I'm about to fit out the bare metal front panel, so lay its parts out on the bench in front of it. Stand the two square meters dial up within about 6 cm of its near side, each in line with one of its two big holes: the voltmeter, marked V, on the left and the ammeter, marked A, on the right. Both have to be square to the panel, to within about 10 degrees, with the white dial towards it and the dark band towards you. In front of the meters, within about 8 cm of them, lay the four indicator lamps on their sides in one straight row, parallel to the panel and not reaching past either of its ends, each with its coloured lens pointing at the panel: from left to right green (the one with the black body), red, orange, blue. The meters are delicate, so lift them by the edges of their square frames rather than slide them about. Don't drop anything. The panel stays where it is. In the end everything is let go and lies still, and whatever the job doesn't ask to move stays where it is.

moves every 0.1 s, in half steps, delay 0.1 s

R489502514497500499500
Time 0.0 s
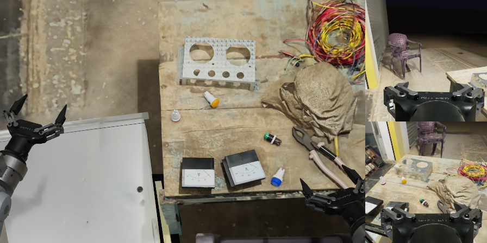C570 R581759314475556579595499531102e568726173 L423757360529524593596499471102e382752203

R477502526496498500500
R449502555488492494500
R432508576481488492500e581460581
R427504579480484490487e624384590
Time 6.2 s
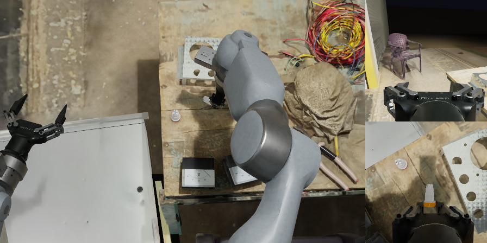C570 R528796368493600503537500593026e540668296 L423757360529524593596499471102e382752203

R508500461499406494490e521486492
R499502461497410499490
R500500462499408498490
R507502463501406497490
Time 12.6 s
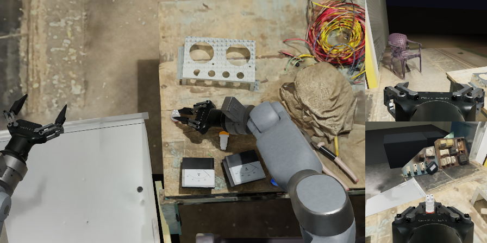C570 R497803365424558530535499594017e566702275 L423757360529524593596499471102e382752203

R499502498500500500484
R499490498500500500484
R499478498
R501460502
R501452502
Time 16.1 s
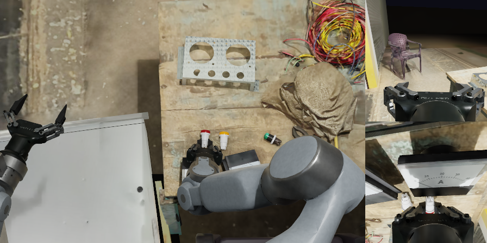C570 R519806348506575566400501508017e557672288 L423757360529524593596499471102e382752203

R504502500
R501500502500500500527
R501498502502500499527
R502498504502500499522
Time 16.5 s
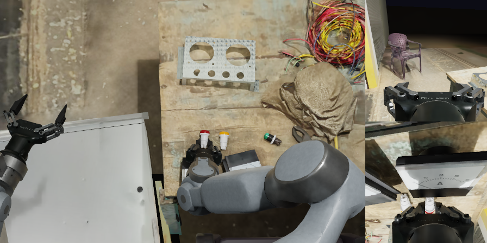C570 R519807348506575566400501508028e560674287 L423757360529524593596499471102e382752203

R500500500499500498506e512508492
Re512508492
hold
hold
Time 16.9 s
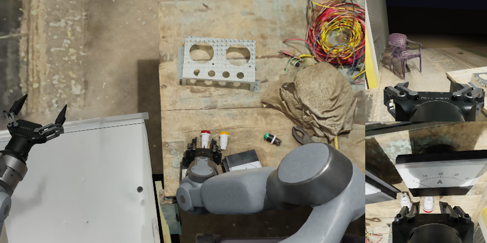C570 R519806348507575566400501508042e561674286 L423757360529524593596499471102e382752203

hold
R502486499
R502470499
R495446494491480504500e548446466
R490434485478460506500e567416446
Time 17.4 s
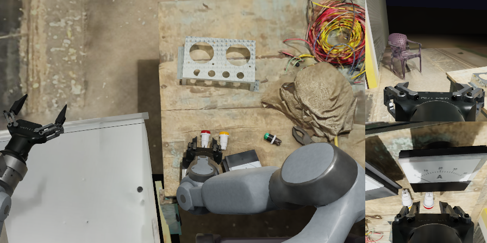C570 R519803347504576565400501505042e563670284 L423757360529524593596499471102e382752203

R495434480467442505521
R487446473459424502521
R502456477457420494540
R505462482458420487534
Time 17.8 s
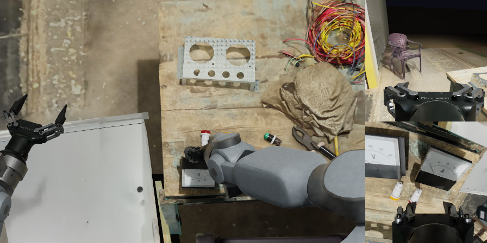C570 R514793339476591535410492457064e569653277 L423757360529524593596499471102e382752203

R500470482461420479531e417460548
R499474483465420472516e393476559
R494480478467420467507
R492484479471418463500
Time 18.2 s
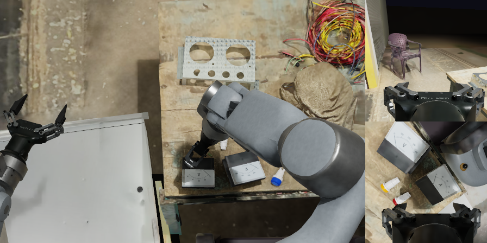C570 R513788331483598491449483416100e552645286 L423757360529524593596499471102e382752203

R494494478478424462500
R493500477483430464500e395512530
R498512477491454476500e457524516
R491522482496478491500
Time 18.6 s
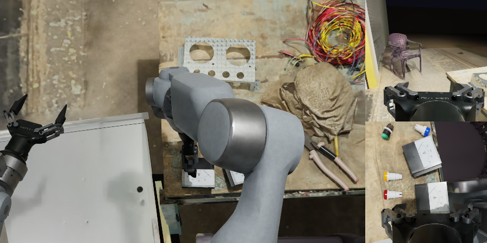C570 R512787327519595476493477403101e527644294 L423757360529524593596499471102e382752203

R501514488498492496500
R499504494
hold
hold
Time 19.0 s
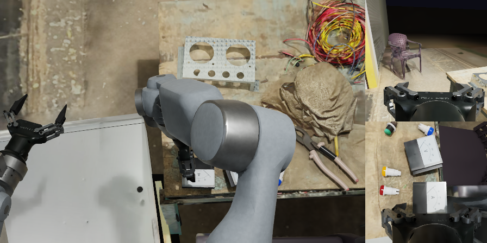C570 R512789325523594476498476403101e526647296 L423757360529524593596499471102e382752203

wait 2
R505514497
R508530494500498500500
R511548486
R513554485497498499500e538556506
R512542488e544552504
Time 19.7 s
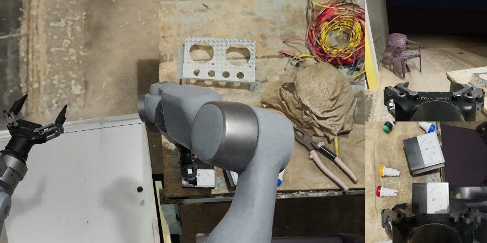C570 R514796324524594477500476403101e527651296 L423757360529524593596499471102e382752203

R499530489
R496514497501500502460
R500506500501500502460
R499502498500500500460e514508498
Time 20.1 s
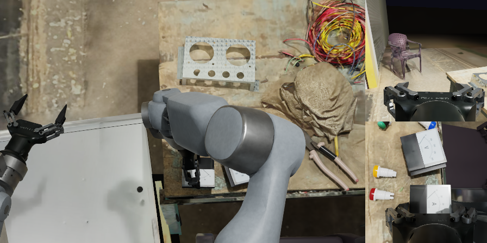C570 R515801322524594476500476403091e532657297 L423757360529524593596499471102e382752203

R499502498500500500460e513508498
R496502495499500503460
R496502497
R496496500
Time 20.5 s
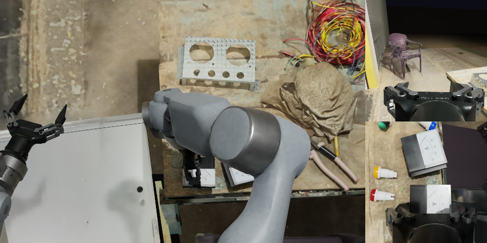C570 R515801322524594477500476403091e533658296 L423757360529524593596499471102e382752203

R496488500
R495476504
R498466510
R499464512e514484493
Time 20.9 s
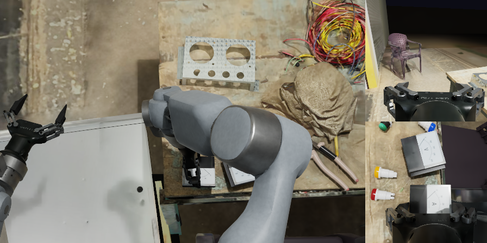C570 R515798323524594476500476403091e534656296 L423757360529524593596499471102e382752203

R498466510e517486494
R495480504
R496492502
hold
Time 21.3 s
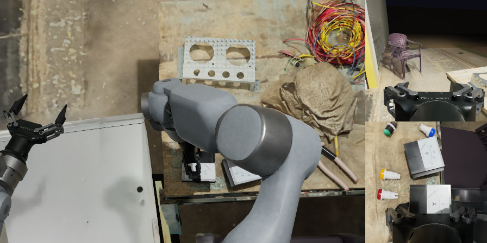C570 R515793324523594477500476403091e536653295 L423757360529524593596499471102e382752203

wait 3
R504484509502504499490
R508468516505510497490
R515454537520538500490
R521450550530564503490
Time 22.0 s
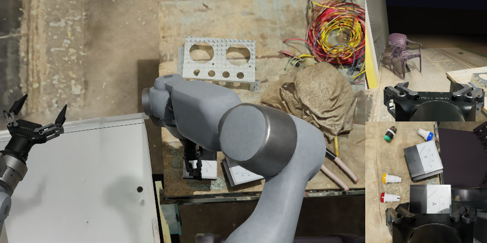C570 R516789326522595478492480402091e538650294 L423757360529524593596499471102e382752203

R529458553533574509490
R525470548530574512490
R536476549528578513490e540460468
R538482548526582518490e567486459
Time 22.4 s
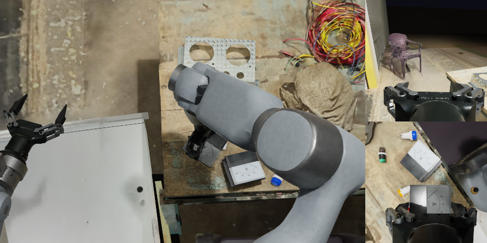C570 R520781337506600492441497419091e549643287 L423757360529524593596499471102e382752203

R536488547523584525490
R530492545518584529490
R527498547514584533490e558514464
R528502544510582535490e549520468
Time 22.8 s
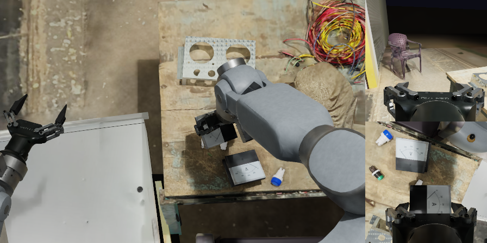C570 R526778347486599510405490469091e564644278 L423757360529524593596499471102e382752203

R537506546504582531490
R535508545498584534490
R529512546494584534490
R531514547490584531490
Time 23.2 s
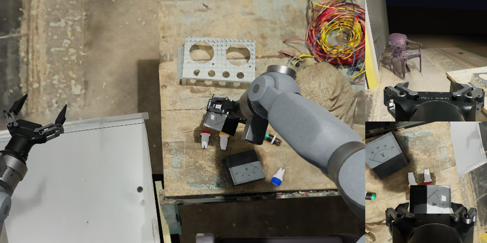C570 R531779355472593524411466529091e573650273 L423757360529524593596499471102e382752203

R530520545485584529490e528560489
R529524544482584526490e521564492
R527532543475586523490
R526536541472584520490
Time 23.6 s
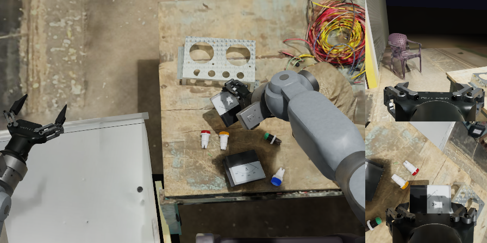C570 R536783364471590531455458579091e576661272 L423757360529524593596499471102e382752203

R521548539473572513490
R523560534472562507490
R512558521482538504490e471562527
R507548514494516501490e484554512
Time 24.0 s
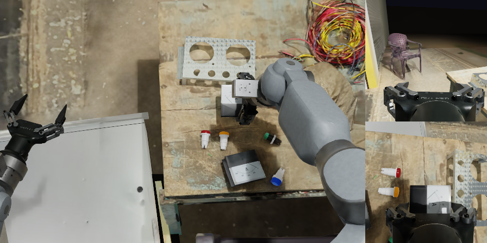C570 R539793370477594526502474596091e571670278 L423757360529524593596499471102e382752203

R504538505497508499490
R500528500
R498516501
R500512500
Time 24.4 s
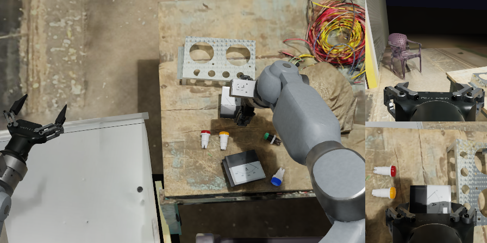C570 R540800371479594525507476597091e569677280 L423757360529524593596499471102e382752203

R499506503
hold
R499502498498500501514
R499500498498500501512
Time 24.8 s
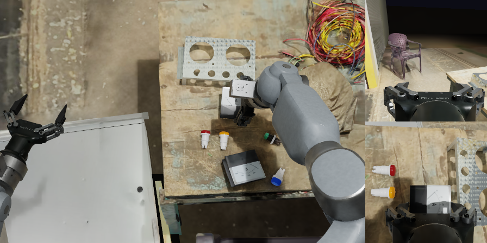C570 R540800371479594526508476597091e568678280 L423757360529524593596499471102e382752203

R500500500500500500510
hold
hold
hold
